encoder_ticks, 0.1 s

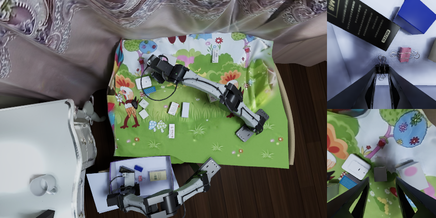R joints 18 141 127 -47 4 10, 571 -29 84, 48 7 -87, 11 -99 -2, 58. L joints 58 133 82 -40 4 96, 226 523 -69, 6 -5 -100, -63 -78 1, 28. Camera 335 159 1288, 6 -6 -100, -70 -71 0
2251,3653,3496,1510,2099,2163,58,2704,3560,2986,1590,2097,3141,28

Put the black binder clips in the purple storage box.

2258,3660,3475,1527,2111,2171,57,2710,3569,2977,1592,2104,3148,49
